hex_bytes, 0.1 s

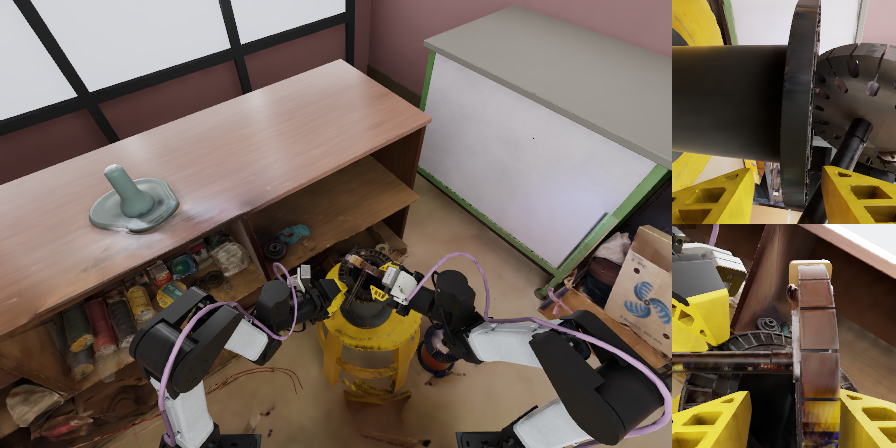R 82 703 391, -79 20 58, 47 -42 78, 41. L -9 748 382, 86 19 48, 16 -98 11, 34. Camera 905, -2 78 62, 100 3 0

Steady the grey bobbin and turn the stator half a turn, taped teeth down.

8027FC7FD8097FC7EC90C8028037F9800800800A3A
